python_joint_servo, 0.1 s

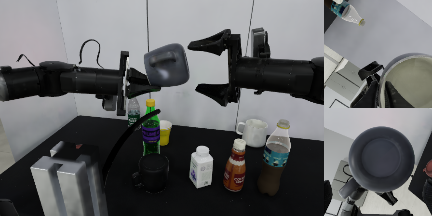R joints 16 59 -60 84 58 -18, 208 -72 406, 32 95 -4, 38 -17 -91, 99. L joints -31 62 -56 -82 40 -38, 214 26 359, 32 -94 -11, 58 10 81, 7. Camera -242 -90 512, 89 19 -41, 21 -98 0
right.servo_j([0.277, 1.035, -1.039, 1.470, 1.010, -0.305])
right.gripper.move(0.099)
left.servo_j([-0.546, 1.084, -0.983, -1.433, 0.693, -0.669])
left.gripper.move(0.007)

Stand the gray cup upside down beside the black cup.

right.servo_j([0.399, 1.097, -1.098, 1.415, 0.868, -0.277])
right.gripper.move(0.100)
left.gripper.move(0.000)
